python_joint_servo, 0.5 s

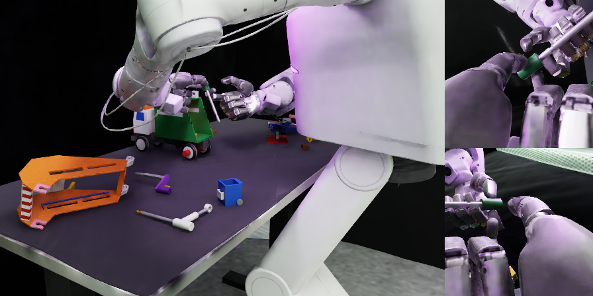R joints 54 -44 5 90 -8 14 17, 403 2 211, -9 86 50, -58 -46 68, 24, tips -38 -79 198, -35 -109 197, -18 -75 99, 1 -78 91, 19 -87 80. L joints 77 -48 -6 79 -42 31 24, 417 51 218, -55 -83 -6, 76 -47 -44, 14, tips -40 84 193, -39 106 194, -17 75 101, 3 76 93, 21 82 84. Camera -227 922 338, 54 -80 -26, -83 -56 0
right.servo_j([0.950, -0.764, 0.085, 1.569, -0.139, 0.249, 0.291])
right.gripper.move(0.024)
right.move_thumb(-0.038, -0.079, 0.198)
right.move_index(-0.035, -0.109, 0.197)
right.move_middle(-0.018, -0.075, 0.099)
right.move_ring(0.001, -0.078, 0.091)
right.move_little(0.019, -0.087, 0.080)
left.servo_j([1.349, -0.838, -0.104, 1.375, -0.725, 0.543, 0.422])
left.gripper.move(0.014)
left.move_thumb(-0.040, 0.084, 0.193)
left.move_index(-0.039, 0.106, 0.194)
left.move_middle(-0.017, 0.075, 0.101)
left.move_ring(0.003, 0.076, 0.093)
left.move_little(0.021, 0.082, 0.084)

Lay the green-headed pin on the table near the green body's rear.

right.gripper.move(0.023)
right.move_thumb(-0.039, -0.078, 0.198)
left.servo_j([1.314, -0.828, -0.084, 1.372, -0.587, 0.571, 0.405])
left.gripper.move(0.000)
